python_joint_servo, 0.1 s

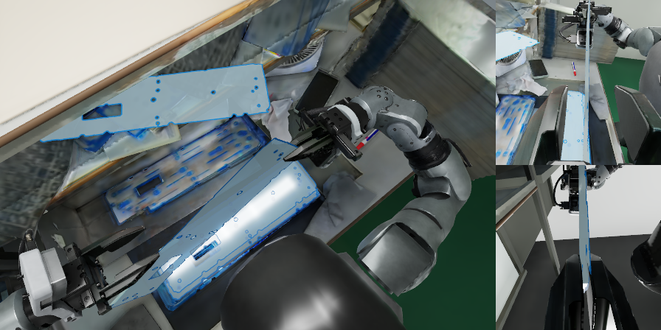R joints -9 -67 -33 -22 -90 -30 -63, 195 -116 352, 10 99 12, -99 9 13, 2. L joints -56 86 -5 -2 -81 44 -82, 215 113 349, -9 -99 -12, -99 8 13, 36. Camera 118 19 718, 26 -20 -94, -62 -79 0
right.servo_j([-0.159, -1.175, -0.578, -0.381, -1.573, -0.526, -1.102])
right.gripper.move(0.002)
left.servo_j([-0.982, 1.493, -0.088, -0.041, -1.421, 0.773, -1.424])
left.gripper.move(0.036)

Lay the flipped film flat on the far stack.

right.gripper.move(0.000)
left.servo_j([-1.021, 1.478, -0.131, -0.120, -1.410, 0.803, -1.353])
left.gripper.move(0.031)
